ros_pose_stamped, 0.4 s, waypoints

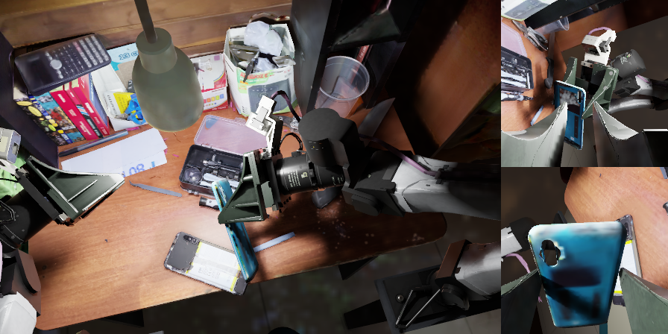R 185 39 145, 16 92 -35, 42 -38 -83, 78. L 240 203 227, 54 -84 -1, -31 -21 93, 25. Camera -23 57 762, 40 -9 -91, -22 -98 0
right_pose: {position: {x: 0.1852, y: 0.0386, z: 0.1451}, orientation: {x: -0.810, y: -0.133, z: -0.186, w: 0.540}}
right_gripper: {position: 0.0777}
left_pose: {position: {x: 0.2396, y: 0.2026, z: 0.2275}, orientation: {x: 0.708, y: 0.065, z: 0.324, w: 0.624}}
left_gripper: {position: 0.0254}

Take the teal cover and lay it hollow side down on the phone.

right_pose: {position: {x: 0.1646, y: 0.0381, z: 0.1401}, orientation: {x: -0.844, y: -0.241, z: -0.191, w: 0.440}}
right_gripper: {position: 0.0640}
left_pose: {position: {x: 0.2499, y: 0.2208, z: 0.2235}, orientation: {x: 0.707, y: 0.095, z: 0.345, w: 0.610}}
left_gripper: {position: 0.0260}
